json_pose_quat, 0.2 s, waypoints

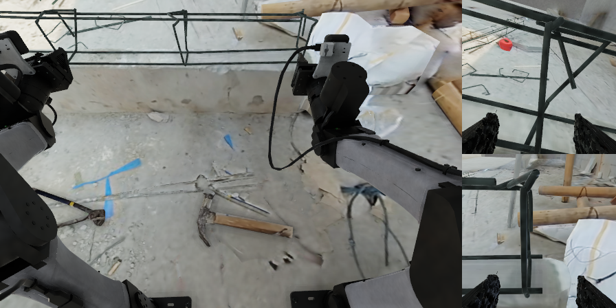R 515 -180 253, 100 -4 -9, -4 -100 1, 56. L 541 427 244, 100 -1 -6, 1 -97 24, 55. Camera 68 35 641, 46 -4 -89, -4 -100 2
{"right": {"position": [0.515, -0.180, 0.253], "rotation": [0.016, 0.737, -0.012, 0.676], "gripper": 0.056}, "left": {"position": [0.541, 0.427, 0.244], "rotation": [0.086, 0.723, 0.086, 0.680], "gripper": 0.055}}

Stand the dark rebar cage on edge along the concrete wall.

{"right": {"position": [0.481, -0.168, 0.262], "rotation": [0.002, 0.740, 0.000, 0.673]}, "left": {"position": [0.497, 0.429, 0.257], "rotation": [0.103, 0.746, 0.079, 0.654], "gripper": 0.056}}
